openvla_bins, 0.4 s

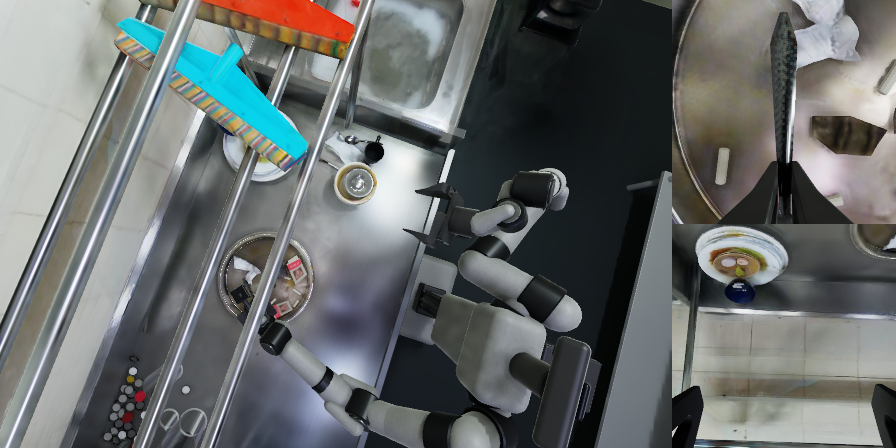R 178 -28 683, -75 -21 63, -32 95 -6, 89. L -263 250 983, -30 -26 92, 84 -53 12, 7. Camera 1081, 0 -8 -100

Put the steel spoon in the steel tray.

128 128 128 128 128 128 252 108 129 146 133 125 85 0
